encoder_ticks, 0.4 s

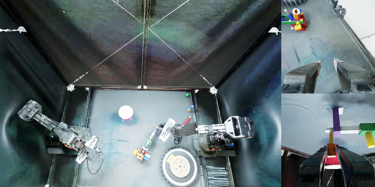R joints -3 -11 42 150 -34 51, 77 -108 114, 29 44 -85, -85 52 -2, 16. L joints -31 -43 43 1 57 0, -120 252 223, -27 -47 -84, -86 52 -1, 22. Camera -213 27 1238, 44 -1 -90, 1 -100 2
2013,1923,2529,3750,1665,2630,16,1699,1561,2533,2064,2700,2045,22

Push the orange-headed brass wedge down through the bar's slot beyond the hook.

2016,1939,2543,3719,1691,2666,0,1699,1561,2533,2064,2700,2045,23
